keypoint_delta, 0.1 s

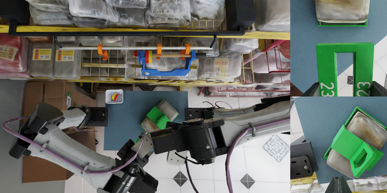R 107 554 -72, -1 99 -13, -98 2 18, 0. L -43 620 -137, 14 98 15, 74 0 -67, 46. Camera 775, -2 99 13, 100 2 0

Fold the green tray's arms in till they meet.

R504499455486504529487501532 L509500508464500533533500472
